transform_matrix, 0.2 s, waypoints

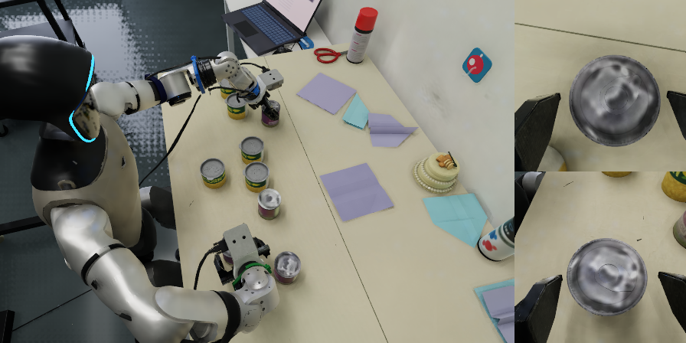R 235 -118 54, -20 75 -64, 97 25 0, 79. L 396 291 56, 53 15 -83, 27 -96 0, 79. Camera 238 -364 724, 10 55 -83, 98 -18 0
right matrix: -0.158 0.968 -0.196 0.235 0.618 0.251 0.745 -0.118 0.771 -0.003 -0.637 0.054; gripper: 0.079
left matrix: 0.803 0.271 0.531 0.396 0.227 -0.963 0.148 0.291 0.552 0.002 -0.834 0.056; gripper: 0.079

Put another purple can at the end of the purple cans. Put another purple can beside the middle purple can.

right matrix: -0.153 0.966 -0.206 0.230 0.624 0.257 0.738 -0.114 0.766 -0.016 -0.642 0.046; gripper: 0.076
left matrix: 0.812 0.267 0.519 0.399 0.218 -0.963 0.156 0.294 0.541 -0.013 -0.841 0.047; gripper: 0.076
